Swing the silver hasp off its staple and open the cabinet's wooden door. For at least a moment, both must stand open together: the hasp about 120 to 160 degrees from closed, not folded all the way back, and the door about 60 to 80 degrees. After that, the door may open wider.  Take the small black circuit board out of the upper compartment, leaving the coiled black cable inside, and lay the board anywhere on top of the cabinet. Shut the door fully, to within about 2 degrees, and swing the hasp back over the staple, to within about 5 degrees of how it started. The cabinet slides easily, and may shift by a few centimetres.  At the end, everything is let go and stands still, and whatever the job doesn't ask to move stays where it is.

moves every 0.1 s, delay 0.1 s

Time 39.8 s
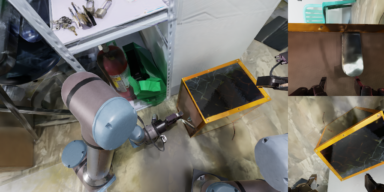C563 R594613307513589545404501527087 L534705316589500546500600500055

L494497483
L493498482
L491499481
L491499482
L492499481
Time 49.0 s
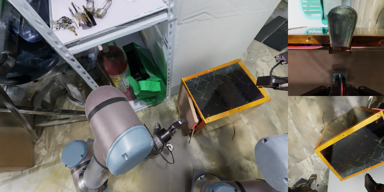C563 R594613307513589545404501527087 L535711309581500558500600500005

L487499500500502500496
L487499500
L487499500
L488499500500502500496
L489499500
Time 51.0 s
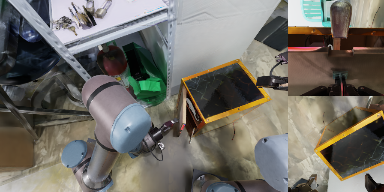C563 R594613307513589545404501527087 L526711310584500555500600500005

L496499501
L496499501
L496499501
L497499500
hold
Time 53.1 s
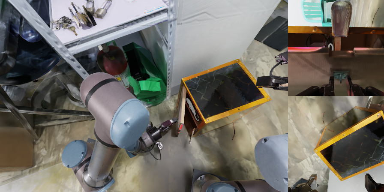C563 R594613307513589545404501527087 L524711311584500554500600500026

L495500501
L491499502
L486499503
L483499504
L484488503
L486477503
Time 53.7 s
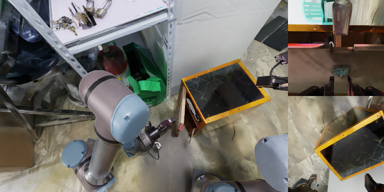C563 R594613307513589545404501527087 L521711311584500554500600500026

L487466502
L488459501499499501500
L487457499498498501500
L486456497497497502500
L483459494495495503500
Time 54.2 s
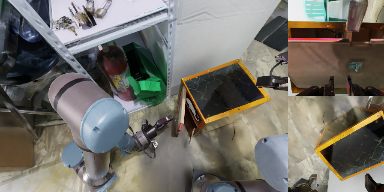C563 R594613307513589545404501527087 L518700312584501555499600499026

L480461492493493504500
L476463487492492505500
L471465484491491506500
L470466483490490506500
L470467483490490506500
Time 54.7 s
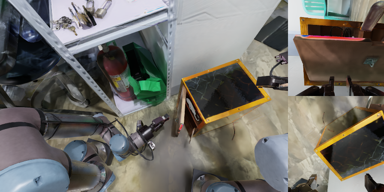C563 R594613307513589545404501527087 L511688309579510561495599491026

L468467483490490506500
L466466482491490506500
L467466483491491506500
L468467483491492506500
L467466483491492506500
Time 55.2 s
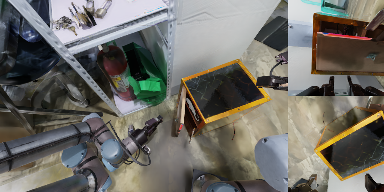C563 R594613307513589545404501527087 L501678304571521567490597480026

L466466483492492506500
L466466484492492506500
L466467484492493505500
L465467484492493505500
L464467484492493505500
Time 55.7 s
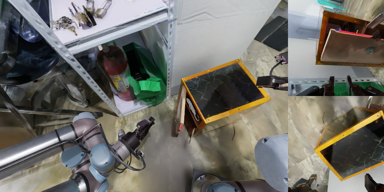C563 R594613307513589545404501527087 L491668299564531570486595471026

L455460480490492507500
L447453477489490508500
L439446474487489509500
L433442472487488510500
L447454478490491507500
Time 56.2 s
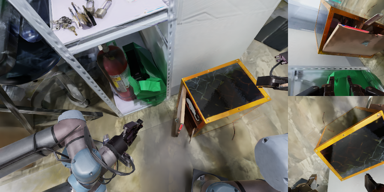C563 R594613307513589545404501527087 L477655292554544571482589458026

L445452478490491508500
L444451477490491508500
L439446475488490509500
L434441473487489509500
L449453479490491507500
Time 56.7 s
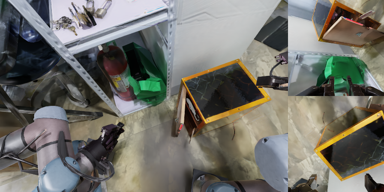C563 R594613307513589545404501527087 L459640285543557570479582446026

L447452479490491508500
L446450479490491509500
L449453481490491509500
L452456483491492508500
L466468488494494506500
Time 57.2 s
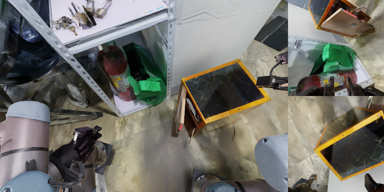C563 R594613307513589545404501527087 L443626279531568567478573436026

L478479493496496504500
L488488496498498502500
L494494498
L498497499
hold
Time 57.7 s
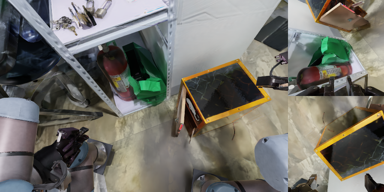C563 R594613307513589545404501527087 L437620277526571566478571433026

hold
hold
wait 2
R496504502498497499500
R483515506494488496500
R464532511487475492500
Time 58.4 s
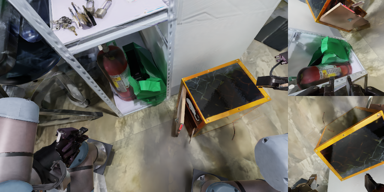C563 R593614307512589544403502523087 L438620277526571566478571433026

R442552514479460487500
R421569512472445482500
R405581506466431477500
R423565501472443481500
R418568492470437479500
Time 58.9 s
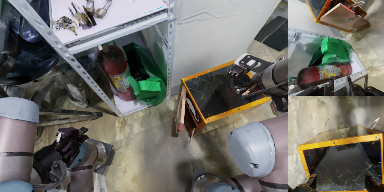C563 R573631311510596526405517473087 L438620277526571566478571433026

R417568482468432477500
R415571473466425475500
R418568465465422474500
R429560462467426475500
R444549463471436477500
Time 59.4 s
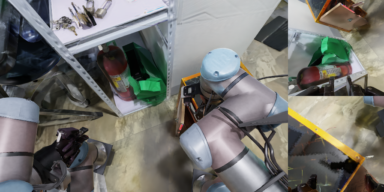C563 R546653304525597503461513409087 L438620277526571566478571433026

R461535471478452482500
R476522480485468488500
R487513488491482493500
R493507494496490496500
R497503497498495498500
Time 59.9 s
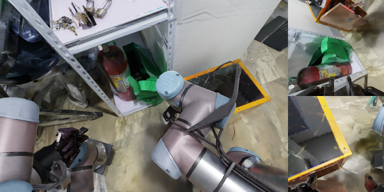C563 R538660298537593498494501400087 L438620277526571566478571433026

R499502498
hold
hold
hold
hold
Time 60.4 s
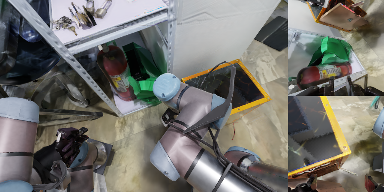C563 R538660297538593498496500400087 L438620277526571566478571433026

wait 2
R500505500
R500511500
R500517500
R500521500
R500520500
R500521500
R501522500
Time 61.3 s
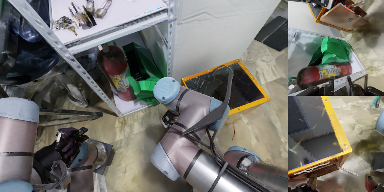C563 R538666297538593498496500400087 L438620277526571566478571433026

R501523500
R501524500
R501522500
R495516501
R490510503
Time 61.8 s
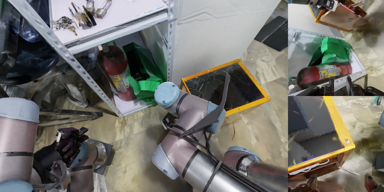C563 R539672297538593498496500400087 L438620277526571566478571433026

R485506505
R480503506
R477501508
R479500507
R478500508
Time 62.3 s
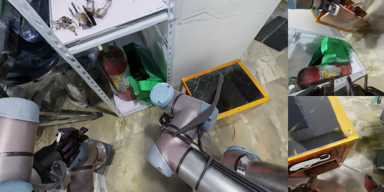C563 R533674299538593498496500400087 L438620277526571566478571433026

R478499508
R476499508
R479499507
R479500509
R479500510
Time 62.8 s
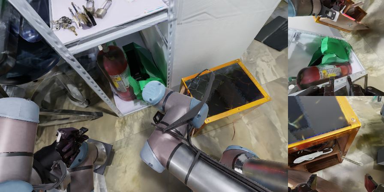C563 R528674301538593498496500400087 L438620277526571566478571433026

R478500512
R481500511
R481499512
R481499513
R481499515
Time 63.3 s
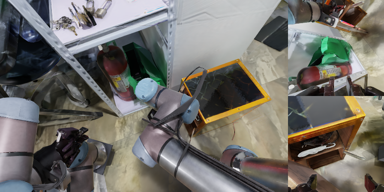C563 R523674304538593498496500400087 L438620277526571566478571433025

R483500514
R483500515
R484500515
R488500512
R491499508
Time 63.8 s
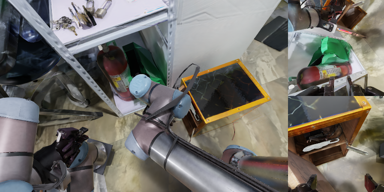C563 R518674308538593498496500400087 L438620277526571566478571433025

R495499505
R497499503
R495500507
R493500511
R491500516
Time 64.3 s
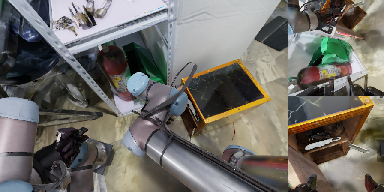C563 R516674310538593498496500400087 L438620277526571566478571433025

R490500519
R489500521
R490500520
R497500512501499496500
R505501503502497492500
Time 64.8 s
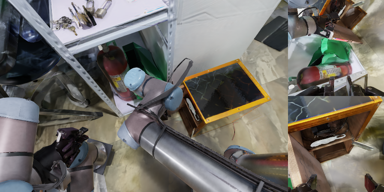C563 R513674315538593498496500400087 L438620277526571566478571433025

R510502496502496490500
R514503491503495488500
R517505488503494487500
R518505487503494486500
R518505487503494486500
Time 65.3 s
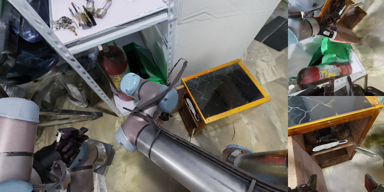C563 R517675314548588503501503400087 L438620277526571566478571433025

R519507490502493484500
R520509493502492482500
R520510495502492482500
R520511499503491480500
R520511502503490478500
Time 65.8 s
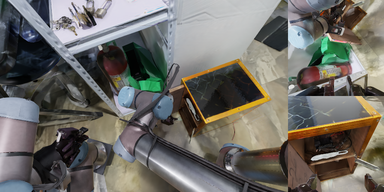C563 R523677311562578509509504400087 L438620277526571566478571433025

R517509504503491481500
R518509506504491480500
R518509508504490479500
R516508507504491481500
R516508508504491480500
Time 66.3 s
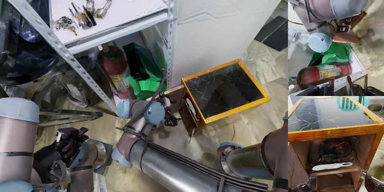C563 R528680313576562518520505402087 L438620277526571566478571433025

R517509508504490480500
R515508507503491482500
R516509507503490481500
R517509506503490480500
R515508504503491482500
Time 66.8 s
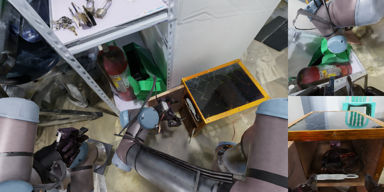C563 R534683315585543529531503405087 L438620277526571566478571433025

R517508504503492483500
R518508504503493485500
R520508505503494486500
R517507504503496489500
R518507505502498492500
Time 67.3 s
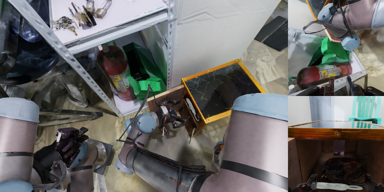C563 R538685316588530536537500407087 L438620277526571566478571433025

R518507506502499494500
R520507508502501495500
R521507508501501496500
R520508508501502497500
R516506506
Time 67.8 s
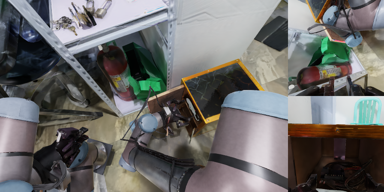C563 R544687319590524536537500407087 L438620277526571566478571433025

R514506506501501498500
R513505505501501498500
R513505505
R513505505501502498500
R513505505
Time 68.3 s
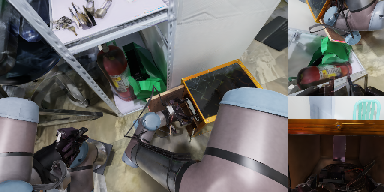C563 R548688320591522536537500407087 L438620277526571566478571433025

R512505505
R511504504501501498500
R510504504
R509503503
R508503503501501498500
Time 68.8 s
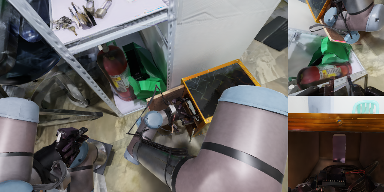C563 R551690322592520535535500407087 L438620277526571566478571433025

R507502502
R506502502
R505502502
R505502502
R504502502
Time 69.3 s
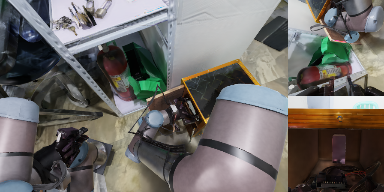C563 R553690322592519534535500406087 L438620277526571566478571433025

R504502502
R505502502
R505502502500501499500
R505502501
R504502501
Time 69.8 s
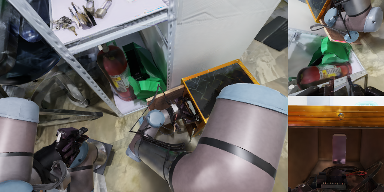C563 R554691323592518534534500406087 L438620277526571566478571433025

R504501501
R504501502
R504501502
R504501502
R503501501501501499500
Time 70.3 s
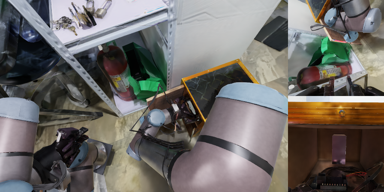C563 R555691323593518533534500406087 L438620277526571566478571433025

R502501501
R502501500
hold
hold
hold
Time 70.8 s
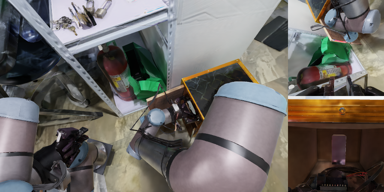C563 R556691323593517533533500406087 L438620277526571566478571433025

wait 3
R499501502
R499502504
R498504507500501499500
R498505509
R498506509500502498500
R498505509
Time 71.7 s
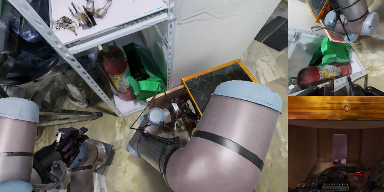C563 R556693325593516532532500405087 L438620277526571566478571433025

R500505508501502498500
R501504507
R502504507
R503503506501501499500
R502503506
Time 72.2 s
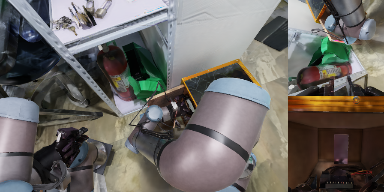C563 R556694327594514530531500405087 L438620277526571566478571433025

R502502505
R503502504
R503501503
R503501503
R503501503500500499500
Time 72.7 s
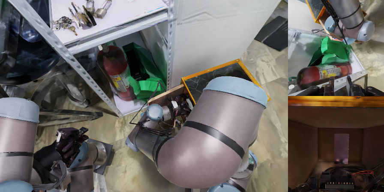C563 R557694328594514530530500405087 L438620277526571566478571433025

R503501503
R504501502
R503501502
R503501502
R503501502
